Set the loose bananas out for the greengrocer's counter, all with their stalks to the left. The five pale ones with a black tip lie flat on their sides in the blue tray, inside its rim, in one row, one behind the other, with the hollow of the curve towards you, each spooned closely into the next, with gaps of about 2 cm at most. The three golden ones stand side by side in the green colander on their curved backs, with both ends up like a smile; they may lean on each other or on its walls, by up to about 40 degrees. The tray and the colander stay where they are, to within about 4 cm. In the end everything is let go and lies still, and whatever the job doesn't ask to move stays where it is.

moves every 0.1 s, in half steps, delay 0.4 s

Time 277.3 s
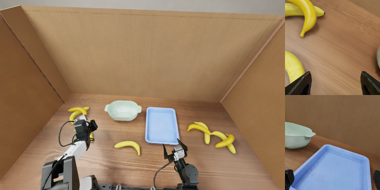C547 R547674321472500596594482528092 L406693364478555580586472543059

L429490573491476493500
L431490573491476493500
L429494575489474493500
L431494573492476495500
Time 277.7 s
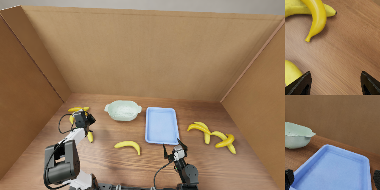C547 R547674321472500596594482528092 L398696374474566571580473554059

L437494567494478496500
L448490550498482498500
L455494541500484500500
L461498537502486500500
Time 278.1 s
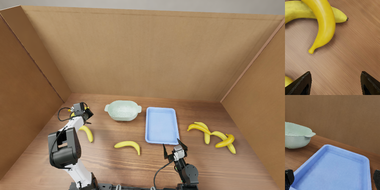C547 R547674321472500596594482528092 L390699385472575560573476564059

L462502535502488500500
L466504529500490500500
L468500524502490502500
L470496524502492502500
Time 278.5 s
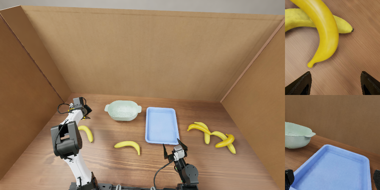C547 R547674321472500596594482528092 L386700391470578555568477569059

L470496522502492502500
L470496524502492502500
L473494520504492502500
L477494516504492504500
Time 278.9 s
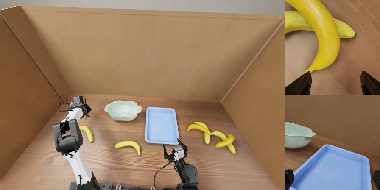C547 R547674321472500596594482528092 L384703394470579553567478571059

L477494514504492504500
L477492514504494504500
L479492516504494504500
L479490514504494504500
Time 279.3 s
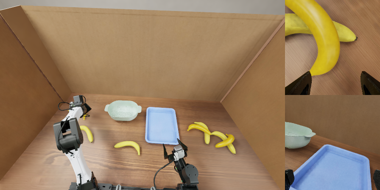C547 R547674321472500596594482528092 L382704395470580552566478572059

L479488514504494504500
L479488514504494504500
L479488514504494504500
L484492507504494502500
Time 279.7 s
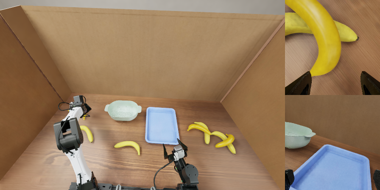C547 R547674321472500596594482528092 L382705395470580552566478572059

L490496503
L494498502
L496498504
L498498504
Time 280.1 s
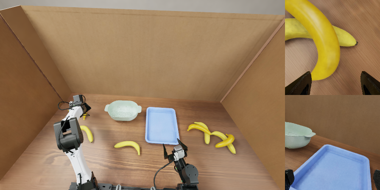C547 R547674321472500596594482528092 L380703397468579552565478573059

hold
hold
hold
L493516509
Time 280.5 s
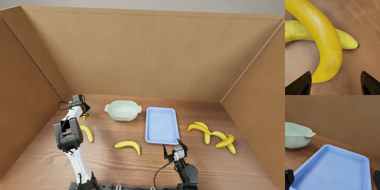C547 R547674321472500596594482528092 L380703397467579552564478574059

L483534517498500502500
L480552522494498502500
L479560518492498503500
L481548517
L483536517
L485520515
